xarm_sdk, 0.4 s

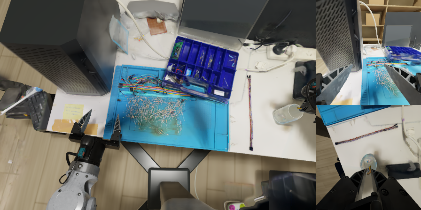R 336 -377 122, 0 0 -100, 94 -35 0, 10. L 298 250 135, 95 -14 -27, -14 -99 1, 83. Camera 167 90 743, 27 -1 -96, 2 -100 1
right.set_servo_cartesian([336.3, -376.8, 121.9, 179.9, 0.0, 69.8])
right.set_gripper_position(101)
left.set_servo_cartesian([298.3, 250.1, 135.2, 178.9, -74.1, -7.2])
left.set_gripper_position(850)

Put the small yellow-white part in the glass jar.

right.set_servo_cartesian([336.9, -374.8, 95.0, 179.9, 0.1, 69.8])
right.set_gripper_position(54)
left.set_servo_cartesian([298.3, 250.1, 135.1, 178.8, -74.1, -7.1])
